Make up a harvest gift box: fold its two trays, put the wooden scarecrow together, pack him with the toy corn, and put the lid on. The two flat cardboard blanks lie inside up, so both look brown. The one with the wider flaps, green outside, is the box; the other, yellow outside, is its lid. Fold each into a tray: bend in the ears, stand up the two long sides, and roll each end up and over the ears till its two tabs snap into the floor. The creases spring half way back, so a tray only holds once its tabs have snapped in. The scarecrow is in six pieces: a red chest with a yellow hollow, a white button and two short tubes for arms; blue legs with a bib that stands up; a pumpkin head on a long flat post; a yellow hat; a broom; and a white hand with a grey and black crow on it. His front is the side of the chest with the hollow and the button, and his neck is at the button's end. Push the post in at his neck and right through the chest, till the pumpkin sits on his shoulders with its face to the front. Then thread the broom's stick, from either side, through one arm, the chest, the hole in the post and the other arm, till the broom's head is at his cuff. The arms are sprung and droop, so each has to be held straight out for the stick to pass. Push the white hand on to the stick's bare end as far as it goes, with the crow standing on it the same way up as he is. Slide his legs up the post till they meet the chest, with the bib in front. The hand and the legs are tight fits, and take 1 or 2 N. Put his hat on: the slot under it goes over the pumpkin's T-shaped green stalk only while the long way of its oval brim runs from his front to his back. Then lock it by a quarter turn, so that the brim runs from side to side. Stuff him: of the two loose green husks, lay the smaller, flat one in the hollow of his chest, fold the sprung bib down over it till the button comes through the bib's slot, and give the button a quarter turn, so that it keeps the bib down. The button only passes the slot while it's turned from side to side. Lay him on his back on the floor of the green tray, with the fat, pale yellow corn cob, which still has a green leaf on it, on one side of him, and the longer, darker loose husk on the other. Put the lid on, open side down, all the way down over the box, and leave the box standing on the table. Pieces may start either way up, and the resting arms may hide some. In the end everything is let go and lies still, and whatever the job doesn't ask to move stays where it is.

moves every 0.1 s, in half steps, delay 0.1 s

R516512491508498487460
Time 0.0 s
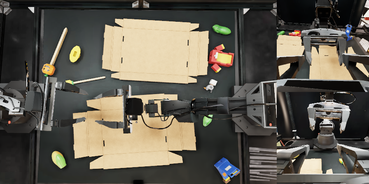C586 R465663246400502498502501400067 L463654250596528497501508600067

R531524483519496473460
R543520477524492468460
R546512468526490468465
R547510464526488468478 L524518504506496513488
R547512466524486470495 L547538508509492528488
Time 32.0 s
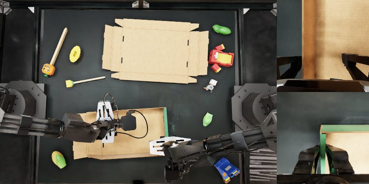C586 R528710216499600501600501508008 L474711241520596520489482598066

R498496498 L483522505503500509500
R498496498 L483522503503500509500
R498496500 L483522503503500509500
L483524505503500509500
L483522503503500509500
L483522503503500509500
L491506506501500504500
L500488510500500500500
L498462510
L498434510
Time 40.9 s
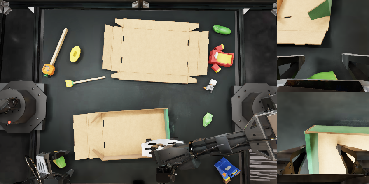C586 R524709214512599502599488509067 L435705197562574527481480596067

R516526511503500492500
R516526513503502492500 L507516505
R516526513503502492500 L513532508498502500500
R516526513503502492500 L540528515500498490500
R516526513504500491500 L567518522504494478500
R516526513503500492500 L555508520505494483500
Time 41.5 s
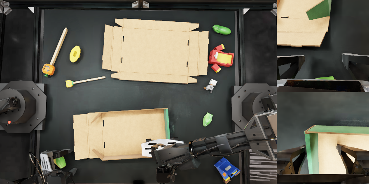C586 R524709214512599502599488509067 L441708199567570527479483596067

R516524513503502492500 L551496519507494485500
R516526513503500492500 L556486518505494483500
R516526513503500492500 L562466517504492487500
R516526513503502492500 L563448513501492494500
R516526513503502492500 L566440508498494502500
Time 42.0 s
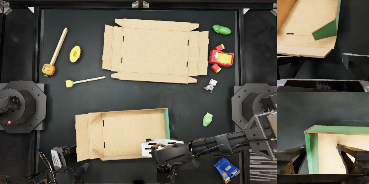C586 R524709214512599502599488509067 L451705203572562533474480595067

R516526513503500492500 L570440504493494505500
R516526513503500492500 L571452502494496513500
R516526513503500492500 L573462501492496521500
R516526513502500490500 L569478502491496529500
R516526513502500490500 L565488499490498533500
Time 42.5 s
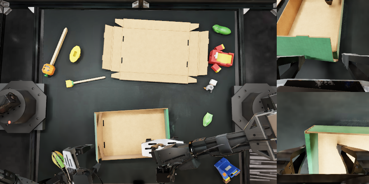C586 R524709214512599502599488509067 L464697205562571533477476594067

R518526513504500491500 L557502500489498537500
R516526511503500492500 L549518501489496539500
R516526511503500492500 L535532496491498541500
R516526513503500492500 L525538494493500541500
R516526513503500492500 L510540488489498541500
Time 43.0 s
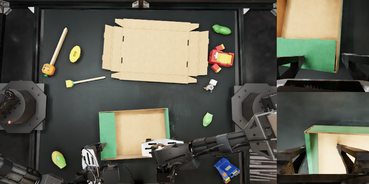C586 R524709214512599502599488509067 L472702206537588531486472595067

R516526513502502490500 L497542483486496542500
R516526513503500492500 L490532476480494541500
R516526511503500492500 L487522471477492541500
R516526511503500492500 L488510476481508527500
R516524513503500492500 L487506479483526515500
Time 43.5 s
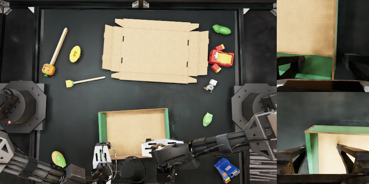C586 R524709214511599502599488509067 L470709205510597523495478597067

R518526513504500491500 L485504483486536508500
R518526511504500491500 L484502487487538506500
R516526513502500490500 L485498491487538506500
R518526511502500490500 L485498495489538506500
R518526511504502491500 L487496496489538506500
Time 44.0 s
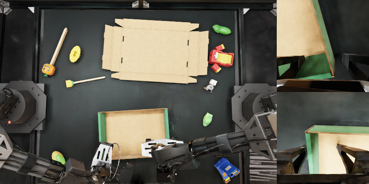C586 R524709214511599502599489509067 L467710203509599514528484595067

R518526511504500491500 L486498498489538506500
R518526513504500491500 L486498500489538506500
R518526511504500491500 L486500500491538506500
R518526513504500491500 L487500504491538506500
R518526513504502491500 L487500504490538508500
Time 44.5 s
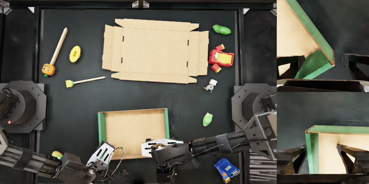C586 R524709214511599502599488509067 L464710204507600507559490580067

R518526513504500491500 L489500506492538509500
R518526513504500491500 L491500506492538509500
R518526513504500491500 L498498512495538507500
R518526513504500491500 L503498515495536507500
R518526513504500491500 L506496509495522505500
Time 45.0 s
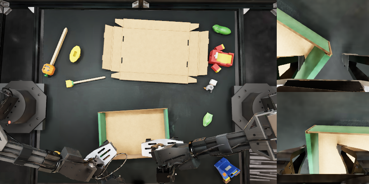C586 R524709214511599502599488509067 L462711206502600503583497555067

R518526513504502491500 L510496510496518501487
R518526513504502491500 L515498509494524499487
R518526513504500491500 L515498507494524499493
R518526511504500491500 L513498504494528499485
R518526511504500491500 L513498506496534499486
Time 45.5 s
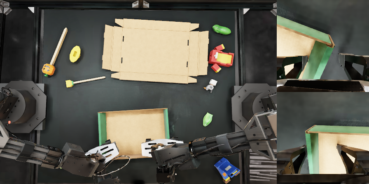C586 R524709214511599502599488509067 L463712209500600502593499538049

R518526513504500491500 L509498506496540499479
R518526513504502491500 L506498503496540499485
R518526513504500491500 L506496501494532499479
R518526513504500491500 L502496498494526499485
R518526513504500491500 L503496496496512499478
